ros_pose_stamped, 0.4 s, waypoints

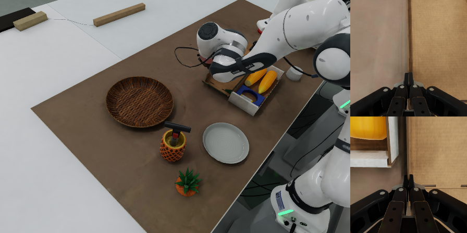R 492 -138 29, -3 6 -100, 100 8 -3, 4. L 606 151 39, 6 -52 -85, -100 -7 -3, 3. Camera 237 973 761, 33 -52 -79, -74 -66 13
right_pose: {position: {x: 0.4921, y: -0.1379, z: 0.0286}, orientation: {x: -0.679, y: -0.734, z: -0.011, w: 0.031}}
right_gripper: {position: 0.0038}
left_pose: {position: {x: 0.6060, y: 0.1514, z: 0.0388}, orientation: {x: 0.702, y: -0.658, z: 0.209, w: 0.175}}
left_gripper: {position: 0.0032}

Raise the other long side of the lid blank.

right_pose: {position: {x: 0.4677, y: -0.1338, z: 0.0295}, orientation: {x: -0.680, y: -0.732, z: -0.018, w: 0.030}}
right_gripper: {position: 0.0000}
left_pose: {position: {x: 0.5861, y: 0.1542, z: 0.0377}, orientation: {x: 0.699, y: -0.660, z: 0.210, w: 0.175}}
left_gripper: {position: 0.0000}
